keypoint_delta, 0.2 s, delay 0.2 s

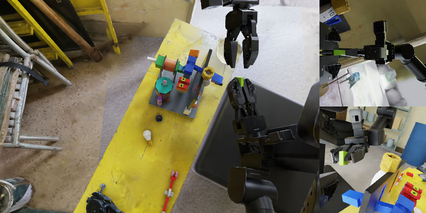R 249 669 263, 4 39 -92, -35 87 35, 51. L 251 686 215, -17 -5 98, 93 32 18, 10. Camera 913, 0 98 20, 100 0 0

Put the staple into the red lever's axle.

R502508477500496498497504502 L500500500490497498508504502
